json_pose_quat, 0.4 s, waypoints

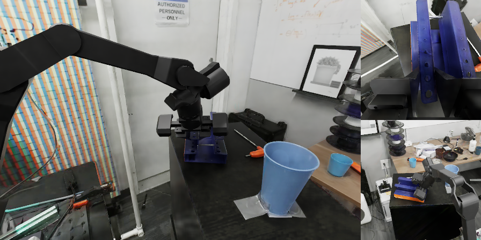R 480 81 61, 37 37 -85, 80 -59 9, 18. Camera 227 -304 337, 43 80 -43, 88 -48 -1
{"arm": {"position": [0.480, 0.081, 0.061], "rotation": [0.084, -0.853, -0.445, -0.260], "gripper": 0.018}}

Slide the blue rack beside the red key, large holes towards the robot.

{"arm": {"position": [0.492, 0.124, 0.065], "rotation": [0.035, -0.927, -0.241, -0.285], "gripper": 0.000}}
